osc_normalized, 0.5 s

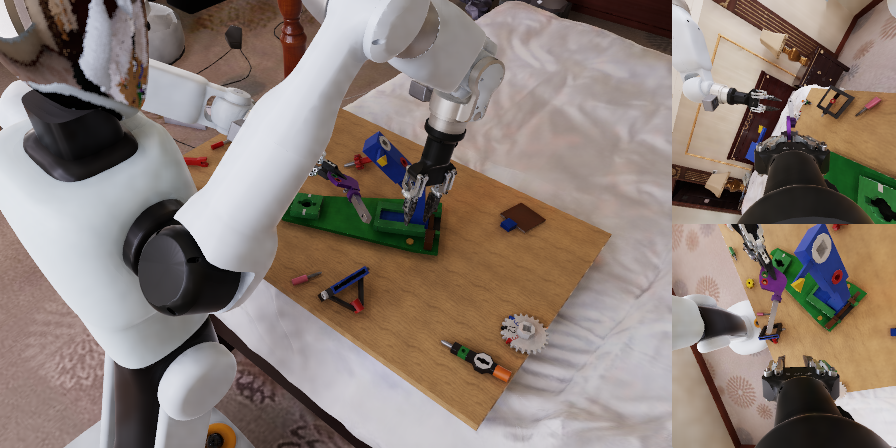R 439 -215 300, -24 1 -97, 93 -30 -23, 43. L 447 -18 278, 16 -97 -20, -45 10 -89, 8. Camera -198 -616 1003, 52 49 -70, 69 -72 0

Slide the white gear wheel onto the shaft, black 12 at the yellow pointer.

[0.093, -0.346, -0.116, -0.206, -0.123, 0.347, 0.13, -0.014, 0.127, -0.070, -0.198, 0.347, 0.154, 1.00]
